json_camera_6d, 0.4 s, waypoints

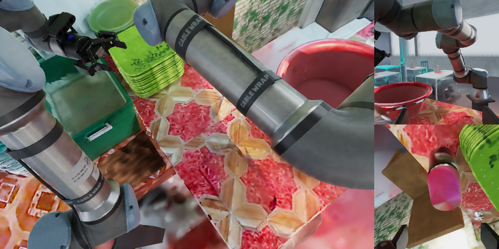R 17 -386 715, 10 -7 99, -99 2 10, 87. L -195 -192 611, 92 29 -27, -37 85 -37, 87. Camera 964, -10 -45 -89
{"right": {"position": [0.017, -0.386, 0.715], "rotation": [0.029, 0.997, 0.066, -0.995, 0.022, 0.099], "gripper": 0.087}, "left": {"position": [-0.195, -0.192, 0.611], "rotation": [-0.120, -0.437, -0.891, -0.373, 0.852, -0.367], "gripper": 0.087}}

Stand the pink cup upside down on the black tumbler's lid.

{"right": {"position": [0.018, -0.384, 0.705], "rotation": [0.030, 0.998, 0.062, -0.994, 0.024, 0.102], "gripper": 0.088}, "left": {"position": [-0.195, -0.192, 0.611], "rotation": [-0.120, -0.437, -0.891, -0.374, 0.851, -0.368], "gripper": 0.088}}
